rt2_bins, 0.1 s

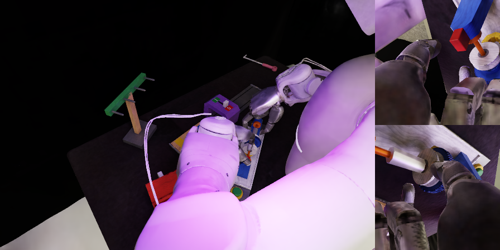R 294 19 106, -17 15 -98, -94 -33 11, 31, tips -57 -74 197, -51 -110 196, -28 -77 100, -9 -79 93, 10 -87 83. L 234 146 138, -26 -21 -94, 63 -78 0, 37, tips -52 73 198, -51 120 199, -23 75 103, -3 77 97, 16 85 87. Camera 59 525 703, 52 -42 -75, -63 -78 -1

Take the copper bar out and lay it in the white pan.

0 128 128 126 128 128 128 163 128 128 128 128 128 128 128 128 128 128 128 128 128 128 128 128 128 128 128 128 128 154 128 128 128 128 128 128 128 128 128 128 128 128 128 128 128
